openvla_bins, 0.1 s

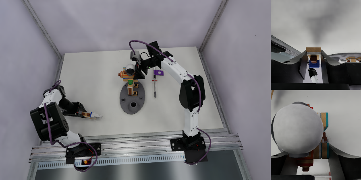R -5 -103 983, -84 26 47, 4 -84 54, 63. L -321 152 978, 29 53 80, 18 -85 50, 31. Camera 974, -1 -51 -86

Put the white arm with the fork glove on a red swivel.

128 128 128 128 126 123 59 128 128 128 128 128 128 0
